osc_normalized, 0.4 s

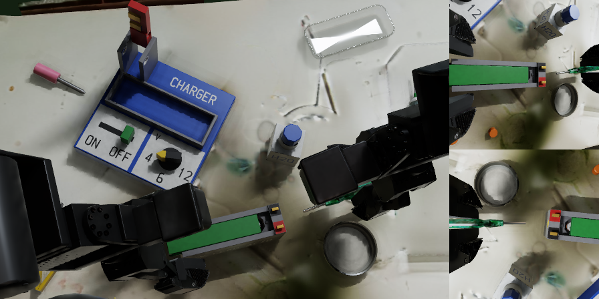R 340 -236 55, -2 6 -100, 94 34 0, 13. L 279 -24 35, 13 -56 -82, -97 -23 0, 51. Camera 139 7 857, 31 -8 -95, -2 -100 8

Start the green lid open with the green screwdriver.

[0.157, -0.072, -0.122, 0.000, -0.002, 0.223, 1.00, -0.011, 0.035, 0.027, 0.059, 0.009, -0.003, -0.29]
